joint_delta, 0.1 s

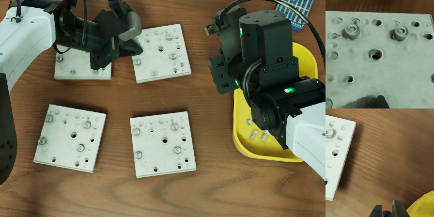R joints 19 98 61 -10 2 -7, 439 -124 126, 64 17 -75, 36 -93 10, 7. L joints -10 138 103 -38 52 65, 478 48 48, 6 -79 -61, -99 -13 6, 0. Camera 142 4 712, 30 -2 -95, 0 -100 2

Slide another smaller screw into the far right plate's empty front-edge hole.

R540519461622507540493 L500506488502483500500
